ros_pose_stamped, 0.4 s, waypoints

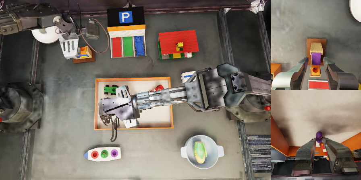R -14 -29 24, 13 -49 -86, 97 25 0, 17. L 220 222 72, 0 -1 -100, 99 11 0, 33. Camera -108 -17 725, 22 1 -98, -4 -100 -2
right_pose: {position: {x: -0.0141, y: -0.0294, z: 0.0238}, orientation: {x: 0.593, y: 0.762, z: -0.158, w: 0.207}}
right_gripper: {position: 0.0171}
left_pose: {position: {x: 0.2198, y: 0.2216, z: 0.0720}, orientation: {x: 0.667, y: 0.745, z: -0.002, w: 0.003}}
left_gripper: {position: 0.0328}

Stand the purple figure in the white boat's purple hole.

right_pose: {position: {x: -0.0323, y: -0.0232, z: 0.0624}, orientation: {x: 0.550, y: 0.817, z: -0.132, w: 0.112}}
right_gripper: {position: 0.0027}
left_pose: {position: {x: 0.2197, y: 0.2218, z: 0.0715}, orientation: {x: 0.667, y: 0.745, z: -0.006, w: 0.000}}
left_gripper: {position: 0.0333}
